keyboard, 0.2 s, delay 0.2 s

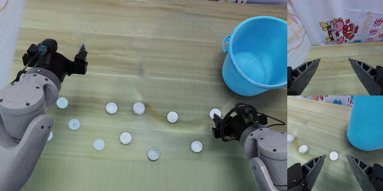R 235 791 181, -16 79 59, 96 0 27, 55. L -189 659 322, 9 55 83, 99 3 -13, 78. Camera 862, 1 96 28, 100 -1 0

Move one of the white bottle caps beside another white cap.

R> a1 f8 w1 k2 l1 x1
